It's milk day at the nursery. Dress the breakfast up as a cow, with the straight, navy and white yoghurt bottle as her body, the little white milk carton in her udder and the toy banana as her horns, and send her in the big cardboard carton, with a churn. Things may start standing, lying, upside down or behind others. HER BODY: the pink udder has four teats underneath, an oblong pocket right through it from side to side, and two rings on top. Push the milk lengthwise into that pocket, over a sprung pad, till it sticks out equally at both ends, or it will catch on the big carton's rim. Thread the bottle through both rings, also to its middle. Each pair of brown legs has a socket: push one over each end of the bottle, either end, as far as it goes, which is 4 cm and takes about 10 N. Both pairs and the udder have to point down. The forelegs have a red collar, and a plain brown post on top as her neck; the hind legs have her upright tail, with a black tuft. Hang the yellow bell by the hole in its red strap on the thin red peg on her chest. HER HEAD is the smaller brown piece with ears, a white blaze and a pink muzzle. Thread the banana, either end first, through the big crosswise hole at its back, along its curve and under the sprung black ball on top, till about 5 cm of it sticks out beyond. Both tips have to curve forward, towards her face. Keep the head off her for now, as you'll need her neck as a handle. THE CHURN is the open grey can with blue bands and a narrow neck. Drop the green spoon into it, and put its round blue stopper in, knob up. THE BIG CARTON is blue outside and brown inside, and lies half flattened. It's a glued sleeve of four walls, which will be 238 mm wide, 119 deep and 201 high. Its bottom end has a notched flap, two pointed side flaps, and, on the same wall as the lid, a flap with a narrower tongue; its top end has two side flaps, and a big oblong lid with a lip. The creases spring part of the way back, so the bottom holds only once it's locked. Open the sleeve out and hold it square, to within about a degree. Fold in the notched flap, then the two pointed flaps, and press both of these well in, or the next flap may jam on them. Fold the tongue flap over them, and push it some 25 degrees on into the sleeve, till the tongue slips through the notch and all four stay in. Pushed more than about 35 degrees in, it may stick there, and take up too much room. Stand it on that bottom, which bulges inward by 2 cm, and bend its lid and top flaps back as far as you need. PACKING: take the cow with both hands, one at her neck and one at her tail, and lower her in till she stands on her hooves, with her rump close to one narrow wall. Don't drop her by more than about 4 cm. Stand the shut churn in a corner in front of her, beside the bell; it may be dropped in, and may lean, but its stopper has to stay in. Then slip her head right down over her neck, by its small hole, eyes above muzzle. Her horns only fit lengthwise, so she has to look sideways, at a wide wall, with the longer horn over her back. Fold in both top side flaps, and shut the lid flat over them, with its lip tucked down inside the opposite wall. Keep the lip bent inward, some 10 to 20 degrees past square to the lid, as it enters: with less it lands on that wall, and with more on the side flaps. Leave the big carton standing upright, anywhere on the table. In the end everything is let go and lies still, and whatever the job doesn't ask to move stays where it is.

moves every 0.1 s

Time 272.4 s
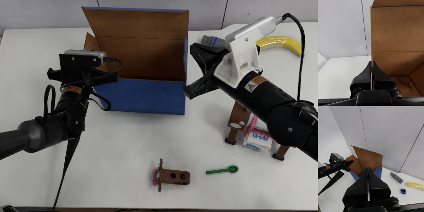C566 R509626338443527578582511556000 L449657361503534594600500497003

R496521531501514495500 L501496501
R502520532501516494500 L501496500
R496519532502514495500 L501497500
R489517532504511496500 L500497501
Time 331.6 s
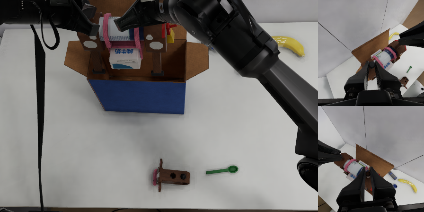C566 R486614357460564566585498552012 L462615357537573557582504443016

R499496502
R499496502
R499496501
R499496501
R499496502
R499497501
R499496501
R499496501
R499496501
R499496501
R499497501 L500501501
R499498501 L500502502
R499500501 L500504502
R499501501 L500504502
R499503500 L500506501
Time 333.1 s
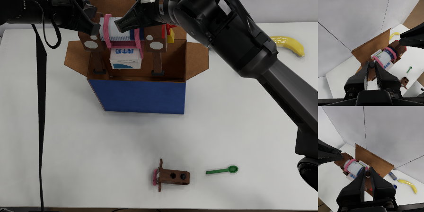C566 R486615357460563567585498553012 L462617358537574557582503443016

R499504500 L500508501
R499506500 L501511500
R499507499 L500511500
R499508499 L500512499
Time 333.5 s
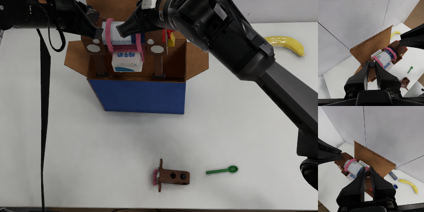C566 R486619358461564566585497553012 L462621358537574556582502443016

R499508499 L500512499
R499510499 L500513498
R499511499 L499514498503500501490
R498512499 L499516498
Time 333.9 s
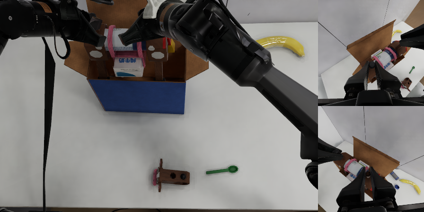C566 R486625358461564566585497553012 L462626358537574556583502444016

R499512499 L500516499
R499514499 L500518499
R499516499 L500521499
R497521499 L498526499
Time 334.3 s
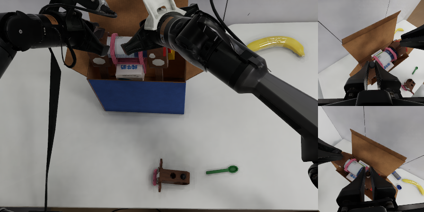C566 R486633357461564566585497553012 L462635358536574557583502444016

R496525500 L497530499
R495527500501499503490 L496533499
R494527500501499503490 L496534499
R493528500 L495535499
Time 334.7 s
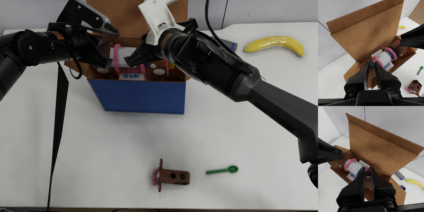C566 R486644357461564566585497553012 L461646358537573558583502444016

R493528501 L495534500
R494520500 L497526499
R494516500 L497523499
R495513500 L497520498
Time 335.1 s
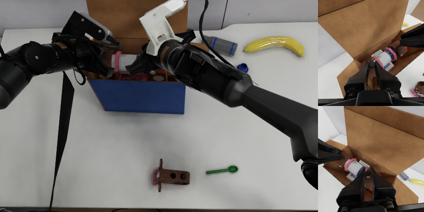C566 R485652357461563567585497553012 L461654358537572558583503444016

R495511499 L497518498
R495511499 L498518497
R495509498 L498516497
R496508498 L498514497499501502490
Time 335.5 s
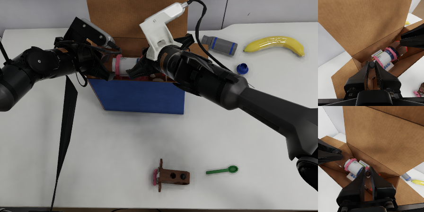C566 R485656358461563567585497553012 L460658359537572559583503444016

R496504498 L499511496
R496504498 L499511496
R496505498 L498512496
R496506498 L498513496
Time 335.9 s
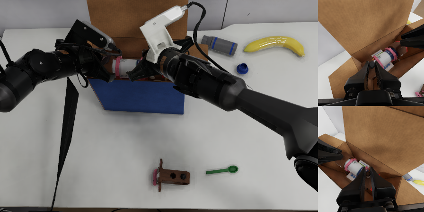C566 R485658358460563567585497553012 L460660359537572559583503444016

R496505498 L499512496
R496503498 L499509496
R497500497 L499507495
R497499497 L499506495
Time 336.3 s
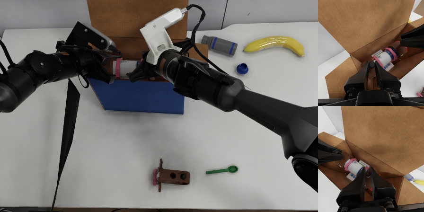C566 R484660358460563567585497553012 L460662359537572559583503444016

R497498497 L500505495
R497498497 L500505495
R497498497 L500505495
R497498497 L499505495
R497498498 L499505495
R497498497 L500505495
R497498497 L500505495
R497498498 L500505495
R497498498 L499505495
R497498497 L499505495498502501490
R497498498 L500505495
R498500497499500501490 L500507495498502501490
R499503497 L500509494497502501490
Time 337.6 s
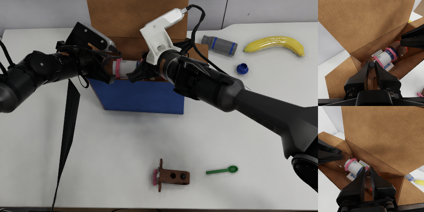C566 R484660358460563567585497553012 L460662359537572559583503444016

R498503497 L500510494497502501490
R498503497 L500511494498502501490
R498501498499500500514 L500509495498502501514
R498500498500500500513 L500507495498502501510
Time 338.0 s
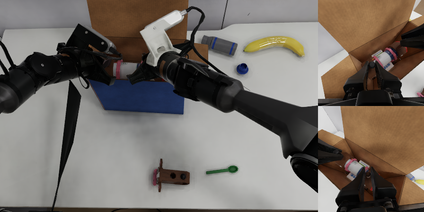C566 R484660358460563567585497553018 L460663359537572559583503444021

R499498498500500500510 L500505495498502501507
R501503498 L501507494497502501500
R504508498498501499500 L501508493497503501500
R504509498497502499500 L501508492497503501500
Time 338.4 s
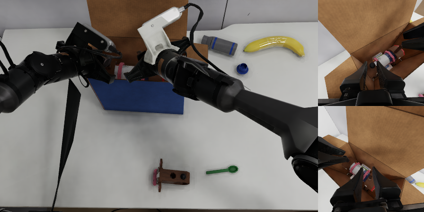C566 R483658358458561568584498554023 L459662360537571560583504445025

R504510498497502498500 L502509492497503501500
R505510498497502498500 L502509492496503501500
R507504495497502498500 L500502489496503501500
R510498492497502498500 L498495485496503501500
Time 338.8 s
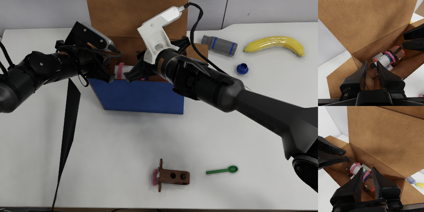C566 R482657358457560568584498555023 L459662360536570561584504445025

R512493489497502498500 L497490483496503501500
R514492488496503497500 L497489481495504502500
R515491485495503496500 L496486479494504502500
R517490484495503496500 L495484477494504502500
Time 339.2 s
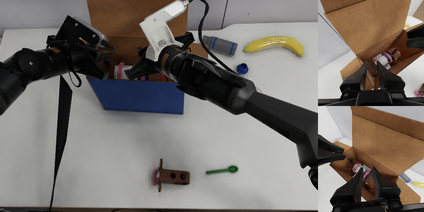C566 R484650355456559568584498555023 L458654358536569562584505445025

R524491490494503495500 L495479473494503502511
R531493497494503495500 L496477471494503502511
R530499500493503494500 L497483473493503502506
R537505507492504494520 L498496479493503503500
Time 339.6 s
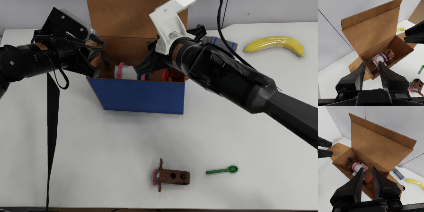C566 R491642354458561567584497555028 L456641353537568563583505445035

R541508510491504493520 L499507485493503503500
R546509513490504493510 L499513488493503503500
R534510507491503494500 L499514489494503503500
R533510506491502494500 L499514490494503503500
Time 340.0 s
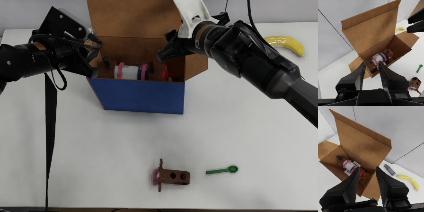C566 R503640359463566566585495552042 L456640352537569562583504445035

R535510507491502494500 L499514490494503503500
R542509510490502494500 L499514490494503503500
R531510505491502496500 L499513490494503503500
R530509505491501496500 L499513490494503503500
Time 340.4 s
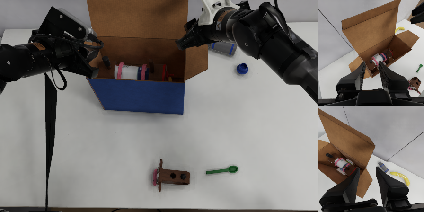C566 R514639363467570564586494551042 L456640352537569562583504445035

R533509506490501495500 L499513490494503503500
R539508509489501494500 L499513490494503503500
R542511510488502494500 L499513490495502503500
R542515509487501494500 L499512492496502502500
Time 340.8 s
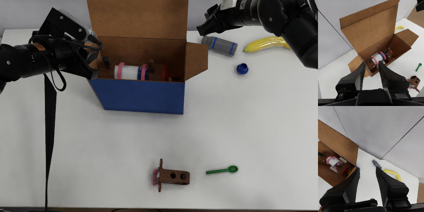C566 R527636368472573562586491550042 L456641351538570560583504444035

R541516509487501495500 L499511493496502502500
R540521508486501495500 L500511494496502502500
R539526508485501495500 L500511493496502502500
R537530507485501495500 L500511493496501502500
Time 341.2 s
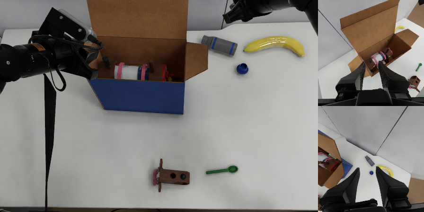C566 R541637373478579557587490549042 L456641351537570560583504444035

R529541502485501496500 L500511493496502502500
R521550498485501497500 L500511494496502502500
R515556496485501498500 L499511494496501502500
R511560494486501498500 L500511493496502502500
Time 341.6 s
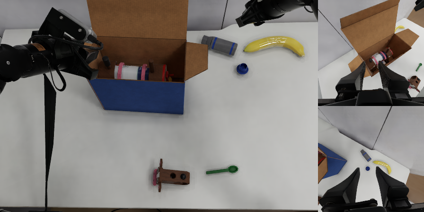C566 R549648375482585549587490549042 L456641351537570560583504444035

R509561493487501499500 L500511493496502502500
R507560493488501499500 L500511494496502502500
R504545494490501500500 L500511494496502502500
R504545493490501500500 L500511494496502502500
